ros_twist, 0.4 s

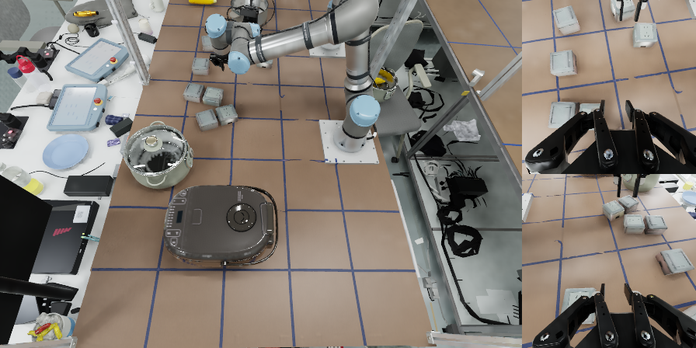R 490 -162 122, 11 51 -85, 98 -19 2, 43. L 578 81 164, -7 -37 -93, -98 18 0, 44. Camera 469 1124 1033, -4 -48 -87, -100 0 5

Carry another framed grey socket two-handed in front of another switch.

right_twist: {linear: {x: -0.154, y: -0.100, z: -0.067}, angular: {x: -0.14, y: 0.06, z: 0.04}}
right_gripper: {position: 0.044}
left_twist: {linear: {x: 0.000, y: 0.000, z: 0.000}, angular: {x: 0.00, y: 0.00, z: 0.00}}
left_gripper: {position: 0.043}
